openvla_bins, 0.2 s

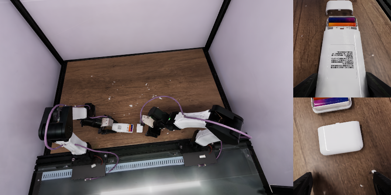R 11 189 926, -52 37 77, 18 -83 52, 73. L -194 183 938, 84 31 45, -7 88 -47, 53. Camera 921, -2 -48 -88

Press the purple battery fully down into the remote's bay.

131 130 131 132 123 123 198 128 128 128 128 128 128 31
